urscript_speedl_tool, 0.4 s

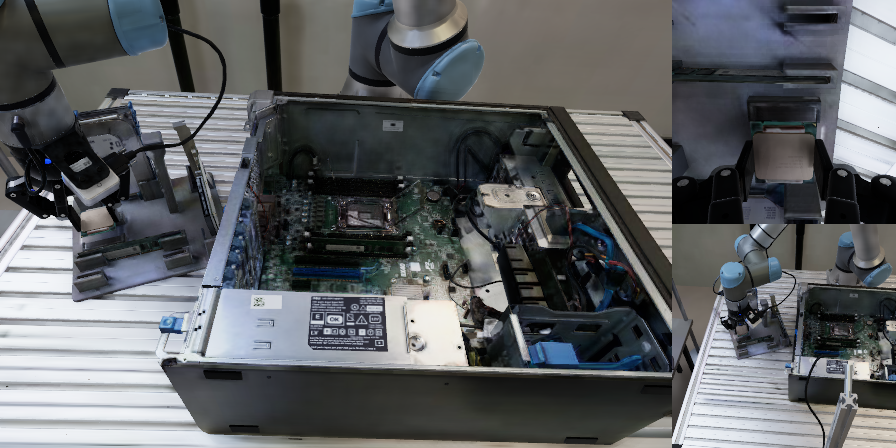R -319 431 406, -3 99 11, -92 1 -38, 45. Camera 477, 4 72 69, 100 -5 0

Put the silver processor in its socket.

speedl(in_tool([-0.017, -0.010, -0.171, 0.00, 0.00, 0.03]), a=5)
rq_move(155)
